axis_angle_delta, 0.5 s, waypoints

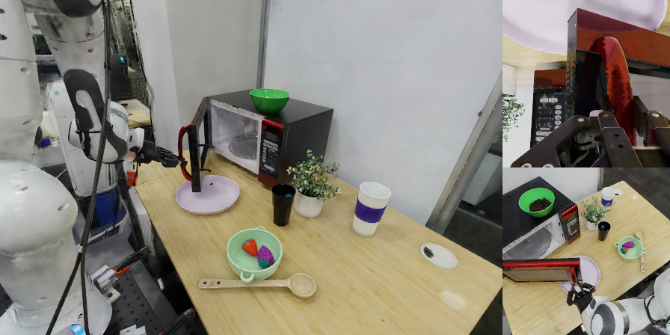R 433 297 148, 84 -19 -51, 21 98 -1, 23. Camera 58 -475 598, 59 63 -50, 74 -68 1

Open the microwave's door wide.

position: -5.5 8.0 0.5; rotation: -0.16 -0.94 -0.31 4.8; gripper: 0.0
